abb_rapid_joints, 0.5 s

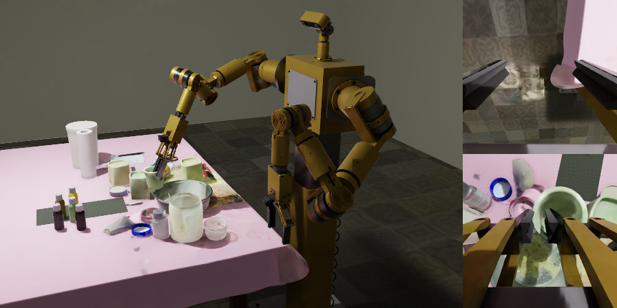R joints -20 91 56 -57 21 94 33, 606 -46 154, 45 15 -88, 22 -97 -5, 15. L joints 34 50 -63 -114 -78 135 -70, 344 481 107, -2 -2 -100, 0 -100 2, 91. Camera 927 1681 861, -32 -88 -34, -94 34 0
T_ROB_R: MoveAbsJ [-20.1,91.2,55.6,-57.3,21.4,93.9,32.5], vmax, fine, tool0;
T_ROB_R: g_MoveTo 15.4;
T_ROB_L: MoveAbsJ [33.8,49.9,-63.2,-113.8,-78.3,135.4,-69.7], vmax, fine, tool0;
T_ROB_L: g_MoveTo 91.0;

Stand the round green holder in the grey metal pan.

T_ROB_R: MoveAbsJ [-25.5,87.1,50.2,-76.6,31.0,100.2,24.9], vmax, fine, tool0;
T_ROB_R: g_MoveTo 0.0;
T_ROB_L: MoveAbsJ [33.8,50.3,-62.9,-113.9,-78.2,135.3,-70.1], vmax, fine, tool0;
